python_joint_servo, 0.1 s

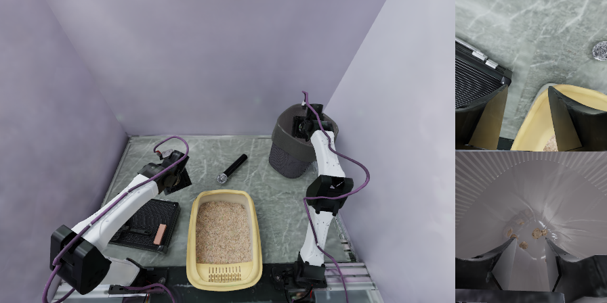R joints -8 132 136 -47 0 0, 584 -389 210, 73 -10 -67, -14 -99 0, 43. L joints -27 88 76 -53 -20 -47, 322 176 167, 52 11 -85, 38 -92 11, 59. Camera -50 -2 858, 63 -4 -78, -3 -100 3
right.servo_j([-0.138, 2.297, 2.371, -0.820, 0.001, -0.006])
right.gripper.move(0.043)
left.servo_j([-0.476, 1.529, 1.322, -0.919, -0.345, -0.826])
left.gripper.move(0.059)

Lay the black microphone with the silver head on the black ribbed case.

right.servo_j([-0.142, 2.297, 2.380, -0.823, 0.006, -0.007])
